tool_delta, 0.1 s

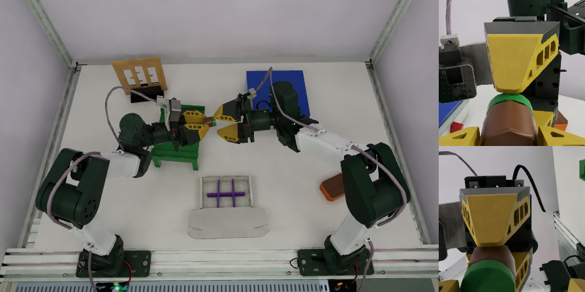R -6 734 486, -99 16 -1, 16 96 -21, 53. L -48 727 483, 98 -10 18, 15 -20 -97, 29. Camera 954, -1 87 50, 100 1 0

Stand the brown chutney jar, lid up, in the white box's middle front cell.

R496488493502499497501 L502499499501500500495
